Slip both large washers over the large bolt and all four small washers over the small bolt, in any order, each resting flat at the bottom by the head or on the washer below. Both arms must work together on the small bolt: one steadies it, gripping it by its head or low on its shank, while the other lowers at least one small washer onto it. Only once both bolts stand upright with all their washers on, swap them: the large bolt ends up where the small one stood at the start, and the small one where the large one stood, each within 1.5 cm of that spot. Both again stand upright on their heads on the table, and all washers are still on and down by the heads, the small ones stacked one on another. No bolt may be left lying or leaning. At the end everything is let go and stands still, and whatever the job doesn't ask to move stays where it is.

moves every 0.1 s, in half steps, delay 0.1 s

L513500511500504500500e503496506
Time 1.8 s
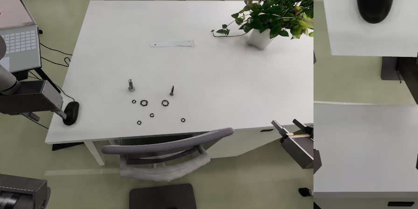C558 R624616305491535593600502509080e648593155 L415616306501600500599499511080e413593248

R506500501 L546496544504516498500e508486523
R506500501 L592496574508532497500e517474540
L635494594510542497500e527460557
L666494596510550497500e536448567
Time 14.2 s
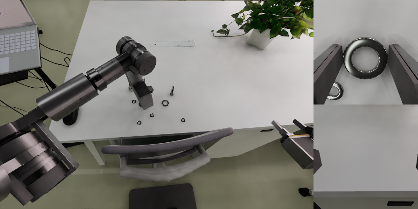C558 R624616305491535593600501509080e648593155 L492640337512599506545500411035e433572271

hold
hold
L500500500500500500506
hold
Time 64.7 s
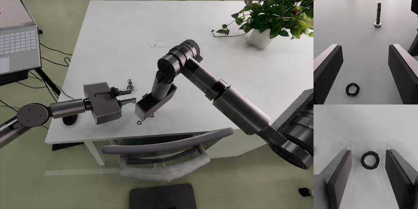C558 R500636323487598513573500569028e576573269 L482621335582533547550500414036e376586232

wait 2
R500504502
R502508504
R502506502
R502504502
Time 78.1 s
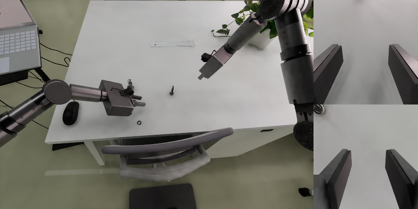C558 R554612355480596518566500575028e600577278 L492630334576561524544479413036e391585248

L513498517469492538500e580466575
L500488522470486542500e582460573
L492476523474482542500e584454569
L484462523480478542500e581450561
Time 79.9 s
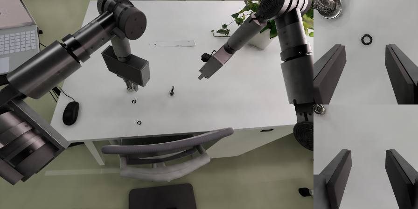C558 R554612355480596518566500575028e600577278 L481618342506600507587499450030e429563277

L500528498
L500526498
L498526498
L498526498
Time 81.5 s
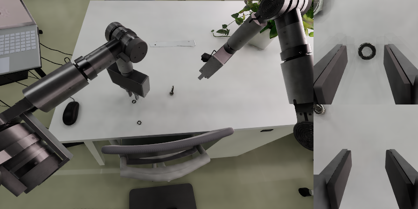C558 R554612355480596518566500575028e600577278 L481633341505600507587499450029e430568274

L498508500
L500508500
L500506498
L500506498
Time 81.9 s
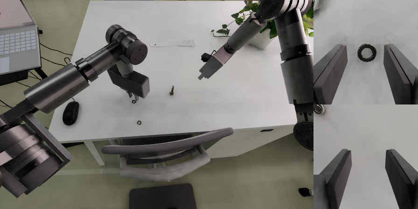C558 R554612355480596518566500575028e600577278 L481635341505600506587498450029e430569273

L500506500
L500506500
L500506500
hold
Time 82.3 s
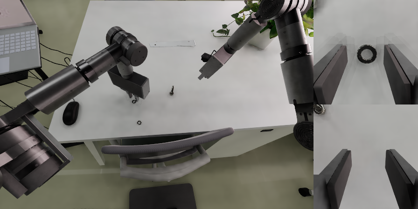C558 R554612355480596518566500575028e600577278 L481636341505600507587498450029e430569273

L500504498
L500504498
L500504500
L498504500502500500500
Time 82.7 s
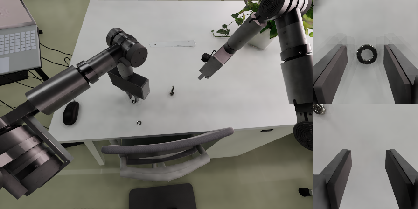C558 R554612355480596518566500575028e600577278 L481637341505600506587499450029e430570273

L498504500
L500506498
L500504500502500498500
hold
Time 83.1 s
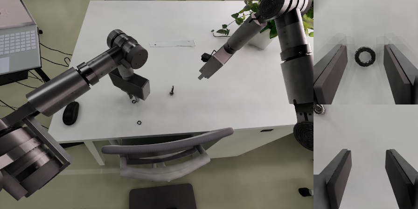C558 R554612355480596518566500575028e600577278 L482637341506600508586499450029e430570272

L498504498
hold
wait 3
L500504500
L500506500
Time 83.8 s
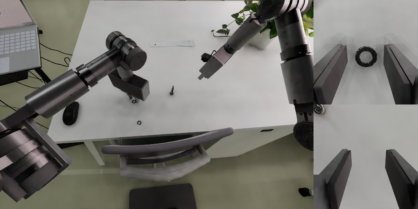C558 R554612355480596518566500575028e600577278 L481638341506599508587499450029e429571272

L500506498
L500506498502502500500
L500504500
L500504500
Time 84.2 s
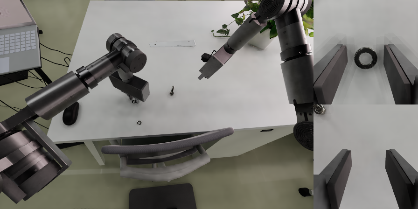C558 R554612355480596518566500575028e600577278 L481639341506599509586499450029e429572271

L500504500502500498500
L500504500
L498506498
hold
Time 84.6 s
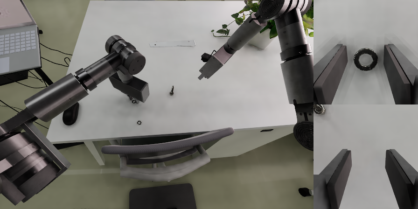C558 R554612355480596518566500575028e600577278 L481640341507599510586499449029e428573271

L500502500500500500486
L500502500500500500486
L500500500500500500495
hold
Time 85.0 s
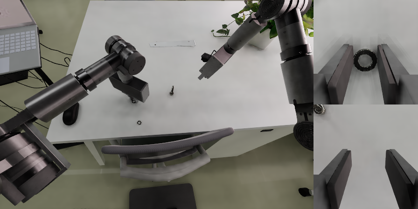C558 R554612355480596518566500575028e600577278 L481640341507599510586499449019e428573271

hold
L500502500500500500506
L500500500
hold
L500486500
L500474500
L502470502
L500472502
L500472502
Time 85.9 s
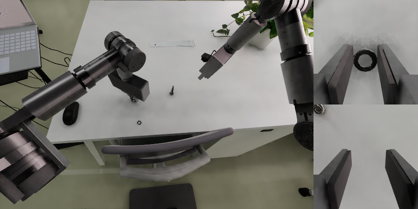C558 R554612355480596518566500575028e600577278 L482636340507599510586499449019e427572271

L500472502
L500470502
L500470502
L500482504
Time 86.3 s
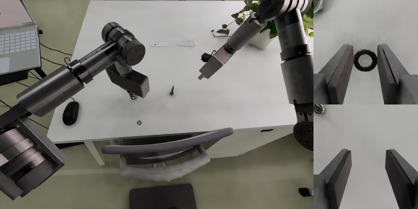C558 R554612355480596518566500575028e600577278 L482630340507599510586499449019e427570272

L500494504
hold
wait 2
L521498508502502498500e514496503
L574494526507508493500e547480512
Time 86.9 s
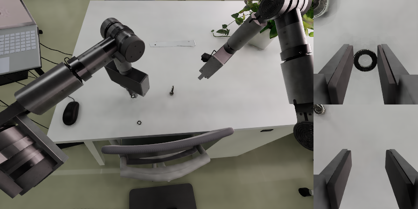C558 R554612355480596518566500575028e600577278 L482629341507599510586499449019e429569273

L635484542511516489500e585460521
L671472547513522487500e608444523
L673464541515524487500e613436516
L648462529515520491500e598444508
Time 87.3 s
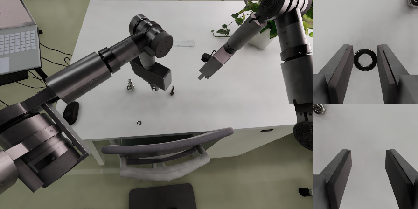C558 R554612355480596518566500575028e600577278 L509626350517597517579497439019e443561277

L595472514510512495500e564462501
L540486501504504498500e524484500
L508498499
hold
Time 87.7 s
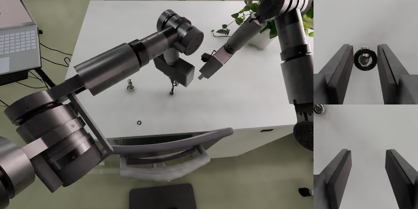C558 R554612355480596518566500575028e600577278 L527621353522595522574498433019e456554277

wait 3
L498502500
hold
L498502500
L498504500
L498506500
L498504500
L498504498502502498500
L500504498
L498508498
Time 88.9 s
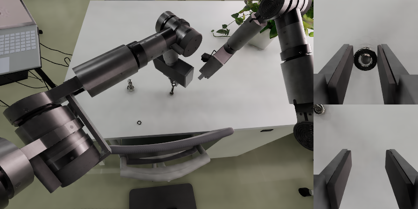C558 R554612355480596518566500575028e600577278 L526622353523595522574498432019e455555277

L498504500
L498504500
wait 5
L500502500502500500500
L500504498
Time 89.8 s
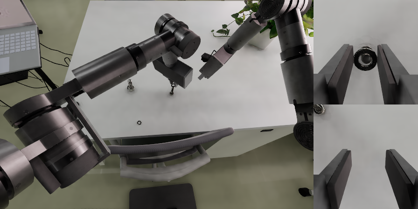C558 R554612355480596518566500575028e600577278 L526622352523595523574498432019e454556277

L500504498
L500502500502498498500
L500504500
L498506498
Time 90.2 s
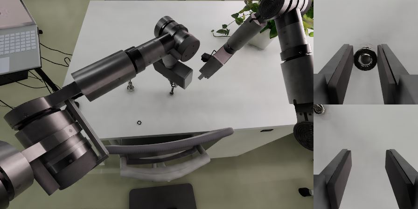C558 R554612355480596518566500575028e600577278 L526623352523594524574499433019e453558277

L498504498
hold
L500504500
L500504500502500498500
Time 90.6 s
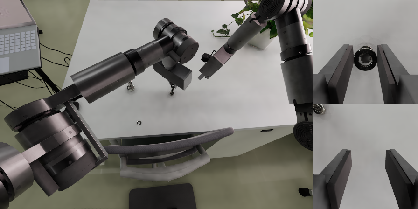C558 R554612355480596518566500575028e600577278 L526624352523594524574499433019e453559276

hold
L500504500
L500504500
hold
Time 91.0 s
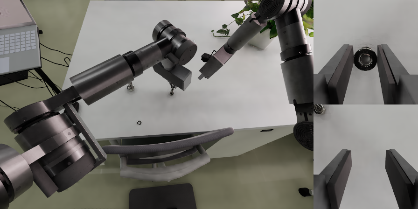C558 R554612355480596518566500575028e600577278 L526624352524594525574499433019e452560276

L500504500502500498500
L500504500
L500504500
hold
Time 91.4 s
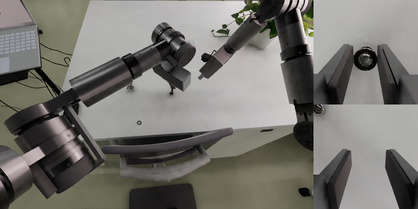C558 R554612355480596518566500575028e600577278 L526625352525594525574499433019e451561276

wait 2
L500510500
L500520500502500500500
L500526498
L500526498
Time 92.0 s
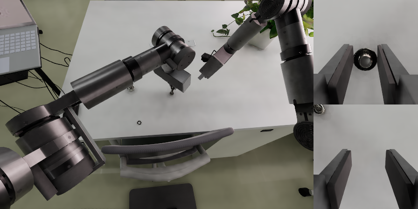C558 R554612355480596518566500575028e600577278 L526627352525593526574499433018e451562275

L500522500
L500512498
L500512498502500498500
L500516500
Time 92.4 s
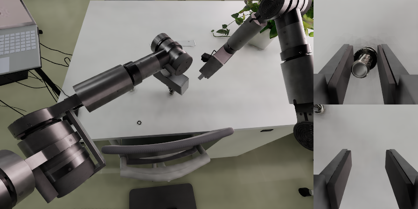C558 R554612355480596518566500575028e600577278 L526631352525593527574499433018e451563274

L498514498
L500506500500500500514
L500502500500500500510
hold
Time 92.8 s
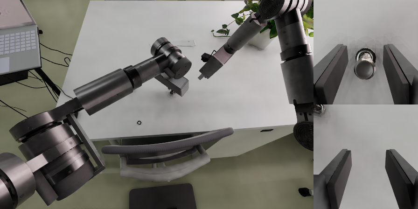C558 R554612355480596518566500575028e600577278 L526633352526593527574499433029e451565274

hold
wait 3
L494490496
L489482489
L487480487
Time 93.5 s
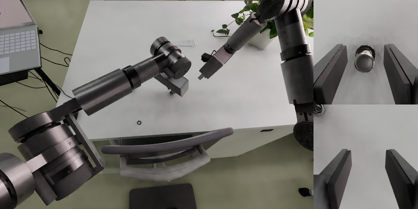C558 R554612355480596518566500575028e600577278 L525632351525593527574499433029e450565273

L487480487
L487482487e487516493
L493490493e497514492
hold
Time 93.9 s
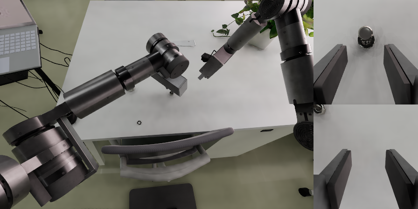C558 R554612355480596518566500575028e600577278 L523628349525593528574500433029e446568273

hold
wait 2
L491504491498500502500e494506498
L469514467492496505500e485522489
L445524439485490507500e472542476
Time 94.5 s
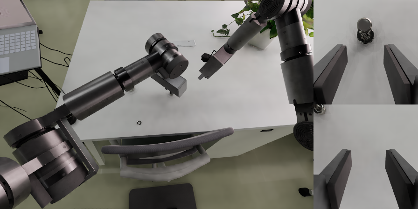C558 R554612355480596518566500575028e600577278 L521629346524594526575500433029e445570271

L423532415481486510500e461558465
L404534402479484512500e455562458
L398528399479482512500e454562454
L401522407483482515500e458554454
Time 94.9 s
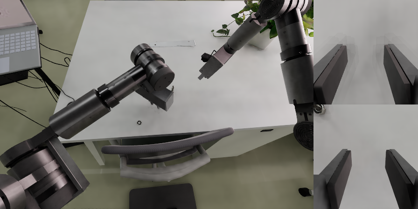C558 R554612355480596518566500575028e600577278 L503634328513598514581498442029e438580265

L420514425487486511500e467542461
L452508452492492505500e478526474
L484504481e491510489
L496502498
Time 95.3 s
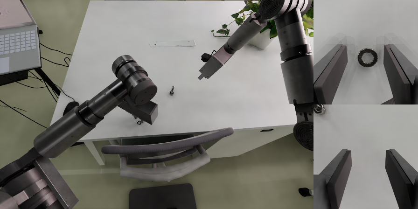C558 R554612355480596518566500575028e600577278 L489636315505600507586499449029e432588258

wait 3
L502504498
L502508498
L502506496
L504504496
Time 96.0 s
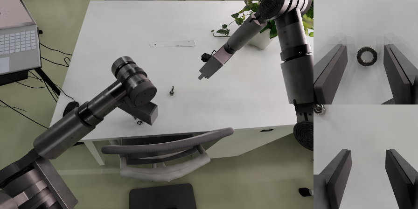C558 R554612355480596518566500575028e600577278 L489637315505600506586499450029e432588257

L502504498502500500500
L500502498504500498500
L500504498
L500508498
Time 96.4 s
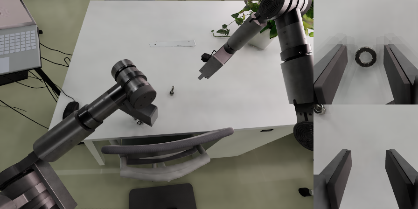C558 R554612355480596518566500575028e600577278 L489638314506600508586499450029e431589256

L500506500502500500500
L500506500
L500506498
L500504500
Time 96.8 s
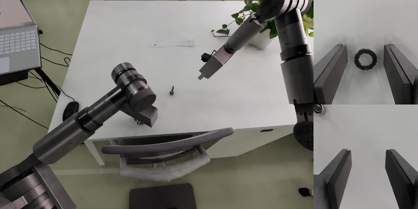C558 R554612355480596518566500575028e600577278 L489639314506599509586499450029e431590256

L500504500502500498500
hold
hold
L500502500
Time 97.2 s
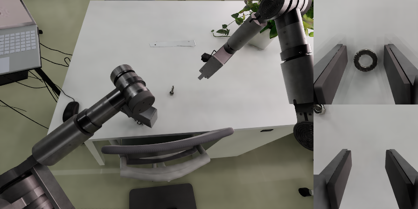C558 R554612355480596518566500575028e600577278 L489639314507599510586499450029e430591255

L500502500500500500486
L500502500500500500486
L500502500500500500495
hold
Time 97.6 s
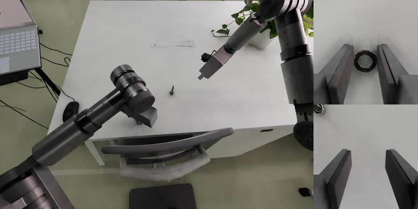C558 R554612355480596518566500575028e600577278 L489639315507599510586499450018e430591255

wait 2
L500500498500500500507
L500498500
L500486500
L500474500
L502472500
L502470502
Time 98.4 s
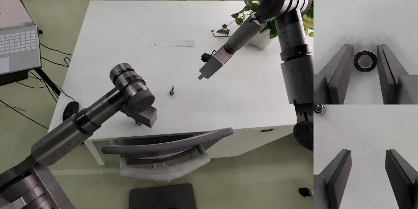C558 R554612355480596518566500575028e600577278 L488637314506599510586500450018e430590255

L502470502
L500470502
L500470502
L502470504
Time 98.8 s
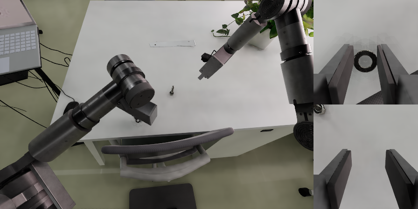C558 R554612355480596518566500575028e600577278 L488632314506599510586500450018e431588257

L502468502
L502468502
L500480502
L502492502
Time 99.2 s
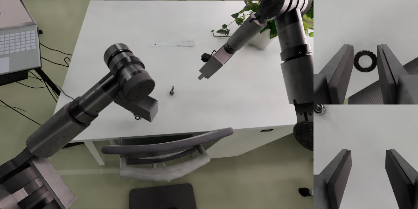C558 R554612355480596518566500575028e600577278 L488626314506599510586500450018e432587259

hold
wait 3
L505500506502502498500e502498502
L524500522502504498500e509486513
L547502540502508496500e524472526
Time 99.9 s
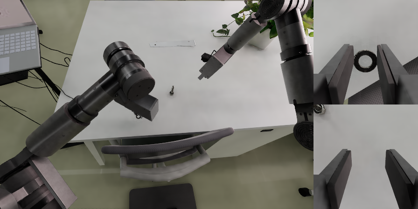C558 R554612355480596518566500575028e600577278 L490625315507599510586499449018e433585260

L567498560502512494500e535458535
L578496571504514494500e545446542
L584492579507514493500e548436544
L583490581509512493500e551430542
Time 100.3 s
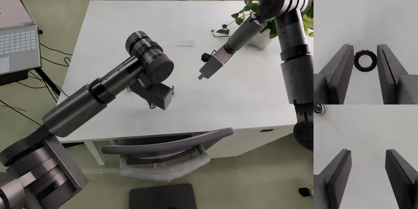C558 R554612355480596518566500575028e600577278 L505626328513598512581496441018e440576267

L577484581511510493500e553426539
L568482576510510495500e551428532
L554480569510508497500e548430526
L543480558508506497500e541440519
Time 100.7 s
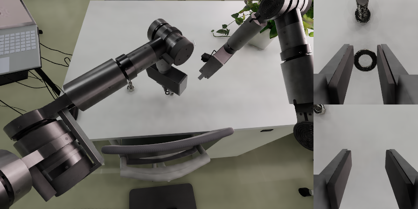C558 R554612355480596518566500575028e600577278 L520624345520596518576496435018e450563275

L530482545506504497500e531454513
L516486525e517472507
L505494508e506490502
hold
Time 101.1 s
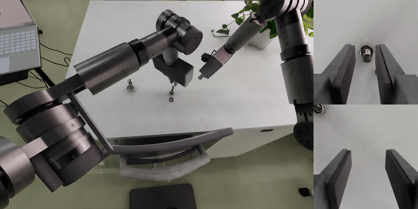C558 R554612355480596518566500575028e600577278 L526621353522595521574498433015e456554277

hold
hold
hold
L462504517e473502506
L377508552e418498519
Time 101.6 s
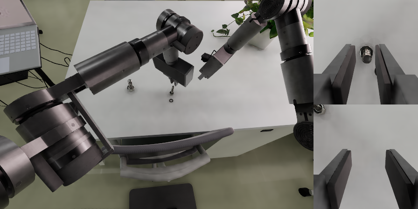C558 R554612355480596518566500575028e600577278 L525621353522595521574497433015e454553278

L309502578e379488526
L330494566e398484519
L417494531e453490508
L481496508
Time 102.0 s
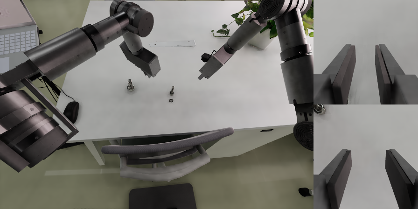C558 R554612355480596518566500575028e600577278 L496622365522595521574497433015e437552281

hold
hold
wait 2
R492504499498502500500e496498500
R474514494496508500500e488494501
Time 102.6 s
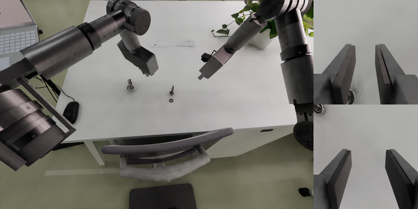C558 R554612355480596518567500575028e599576278 L495621365522595521574498433015e436552282

R449526486494514499500e478492498
R431538480492518497500e466488497
R422548473490524495500e460484497
R420554469491528493500e456482494
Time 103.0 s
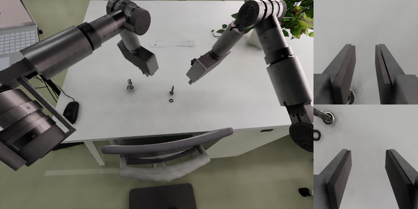C558 R543619352483597515577503564028e594575278 L495621365522595521574498433015e436552282

R424556468493528493500e454482494
R433554466495528494500e456482492
R446552469497528492500e460482493
R460544475497524492500e464484493
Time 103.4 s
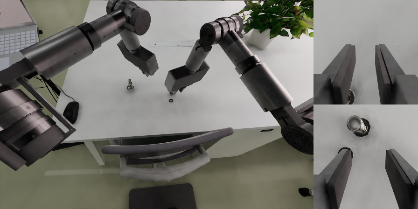C558 R528631346491599513590502544028e586572276 L495621365522595521574498433015e436552282

R471532482499518494500e472486494
R483516489500510496500e484494497
R494504496e494498498
hold
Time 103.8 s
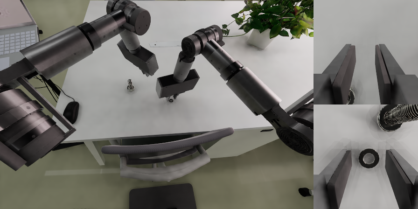C558 R523637342497599513594499533028e581569276 L495621365522595521574498433015e436551282

hold
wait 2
R500502502
R502504502502498502500
R502504502
